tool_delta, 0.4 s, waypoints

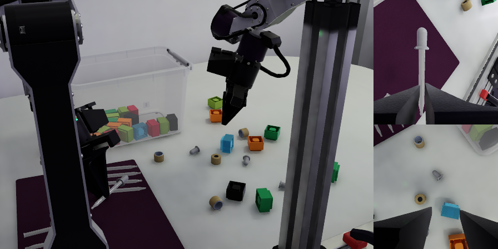R 87 426 873, -28 95 9, 14 -5 99, 34. L -141 436 605, 44 87 -22, 79 -49 -37, 5. Camera 518, 0 46 89, 100 0 0

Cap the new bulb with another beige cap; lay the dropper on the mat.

R456573515509481543501 L500500500500500500495
